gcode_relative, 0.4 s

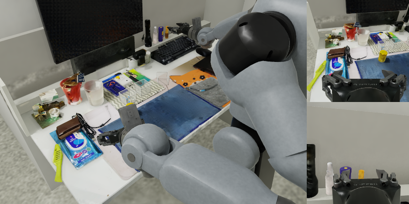R 786 -453 160, 98 -17 -13, -16 -98 8, 69. L 300 333 188, 78 -24 -57, -27 -96 3, 102. Camera -167 614 750, 55 -53 -65, -69 -73 0

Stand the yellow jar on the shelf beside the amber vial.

T1 G91 G1 X-26.0 Y4.0 Z42.4 A0.3 B-0.3 C0.0 S74.1
